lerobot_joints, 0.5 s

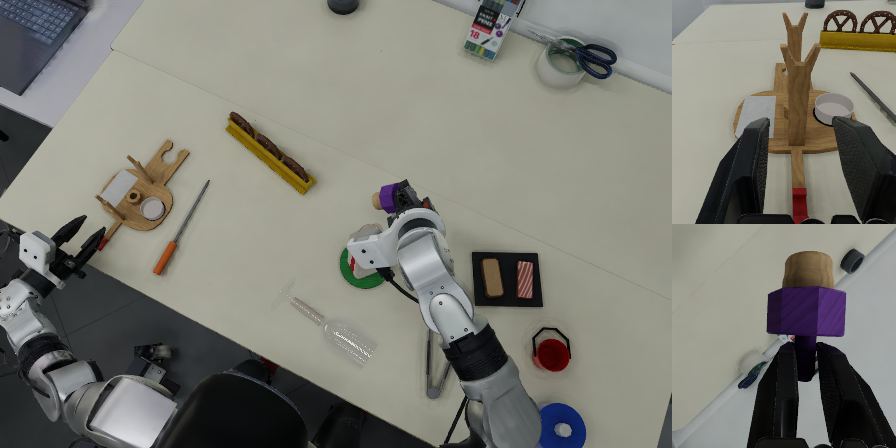R joints -91 -47 58 2 -26 3 61, 405 -22 232, 68 35 -65, 25 72 65, 12. L joints 5 40 53 50 -29 -19 -73, 183 438 70, 98 -9 -18, -9 -100 0, 35. Camera 106 -58 940, 29 14 -95, 45 -89 0
{"right_j1.pos": -91.3, "right_j2.pos": -47.2, "right_j3.pos": 58.1, "right_j4.pos": 2.3, "right_j5.pos": -25.9, "right_j6.pos": 3.2, "right_j7.pos": 60.6, "right_grip.pos": 14, "left_j1.pos": 5.0, "left_j2.pos": 40.3, "left_j3.pos": 52.5, "left_j4.pos": 50.0, "left_j5.pos": -29.1, "left_j6.pos": -19.0, "left_j7.pos": -72.8, "left_grip.pos": 43}

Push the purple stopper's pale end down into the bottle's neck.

{"right_j1.pos": -95.3, "right_j2.pos": -50.6, "right_j3.pos": 62.8, "right_j4.pos": -6.8, "right_j5.pos": -36.7, "right_j6.pos": -7.3, "right_j7.pos": 60.3, "right_grip.pos": 0, "left_j1.pos": 5.0, "left_j2.pos": 40.3, "left_j3.pos": 52.5, "left_j4.pos": 50.0, "left_j5.pos": -29.1, "left_j6.pos": -19.0, "left_j7.pos": -72.8, "left_grip.pos": 41}
